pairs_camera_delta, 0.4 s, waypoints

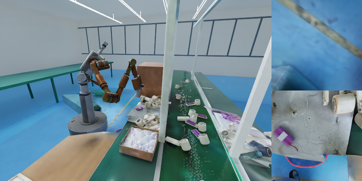R 41 24 1050, 27 92 27, -22 34 -92, 84. L -471 194 2252, 21 89 39, 31 32 -90, 84. Base. Head 0 31. Camera 614, 0 -94 -34

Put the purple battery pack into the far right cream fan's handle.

R: position x=+0 y=+0 z=+0 rotation rx=+0.0 ry=+0.1 rz=-0.1 | L: position x=+0 y=+0 z=+0 | base forward=+20 left=-5 turn_left=+1.8
